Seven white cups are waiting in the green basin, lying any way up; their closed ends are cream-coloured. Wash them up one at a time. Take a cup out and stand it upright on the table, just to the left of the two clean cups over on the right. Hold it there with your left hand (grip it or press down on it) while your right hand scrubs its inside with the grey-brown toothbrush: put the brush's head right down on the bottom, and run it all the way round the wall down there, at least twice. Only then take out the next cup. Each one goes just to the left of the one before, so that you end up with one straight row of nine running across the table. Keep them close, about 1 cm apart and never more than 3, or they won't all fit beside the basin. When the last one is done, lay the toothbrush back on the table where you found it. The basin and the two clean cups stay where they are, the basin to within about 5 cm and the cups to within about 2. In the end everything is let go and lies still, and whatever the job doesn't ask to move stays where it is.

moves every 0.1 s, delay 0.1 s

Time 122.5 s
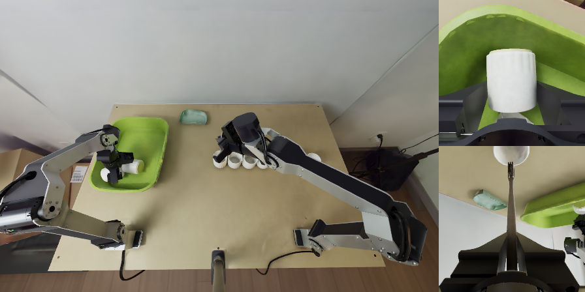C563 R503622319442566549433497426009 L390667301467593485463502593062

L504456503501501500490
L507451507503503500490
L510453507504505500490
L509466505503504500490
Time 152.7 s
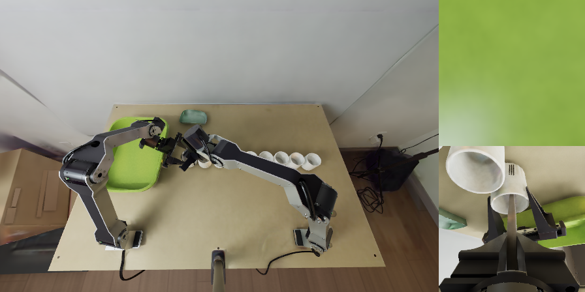C563 R471645317442574534445495416009 L473659317583551477528497596061

R502499512511500498492
R497498512511500502492
R494498511510499505492
R491498508507499509492
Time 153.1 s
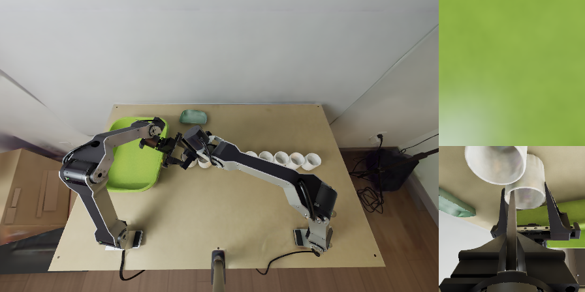C563 R471644322442569543446507416009 L473659317583551477528497596061

R490498505505499511492
R489499501501500512492
R489498498497500512492
R491498494493500509492
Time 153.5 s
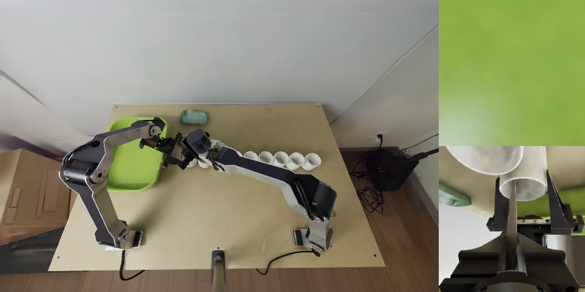C563 R466643323433558546446503416009 L473659317583551477528497596061

R494498490490500506492
R498499488489499502492
R501500486489498498492
R507500488490498494492
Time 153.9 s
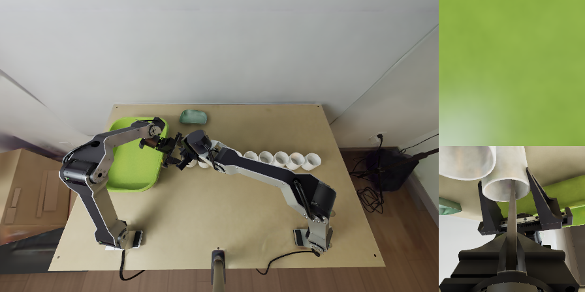C563 R465644320429559539445489417009 L473659317583551477528497596061

R510500489491498491492
R510496498498499491492
R508492505505499492492
R503483508508500496492
